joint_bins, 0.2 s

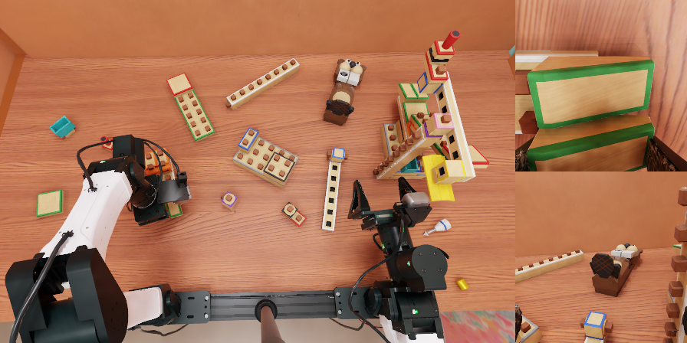R joints 2 1 1 -3 -4 6, 242 -233 189, 100 8 -4, 8 -99 -10, 96. L joints 9 89 52 -53 0 83, 241 284 51, 0 0 -100, -96 -27 0, 63. Camera 60 34 796, 34 -1 -94, -3 -100 0

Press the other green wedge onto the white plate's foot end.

128 128 128 128 128 128 254 129 128 126 131 129 129 60
